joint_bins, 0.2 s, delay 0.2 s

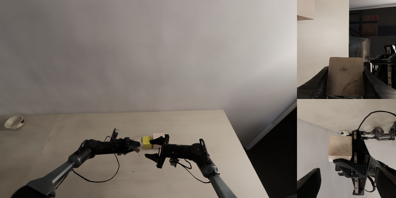R joints 13 77 -50 78 58 82, 269 -66 296, 26 90 -36, -94 31 10, 72. L joints -24 91 -55 -87 51 28, 301 6 263, 23 -90 -37, 0 -38 92, 39. Camera -42 -63 950, 70 0 -71, -1 -100 -1

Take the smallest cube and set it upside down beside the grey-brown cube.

122 126 126 112 129 111 185 133 138 122 135 133 148 0
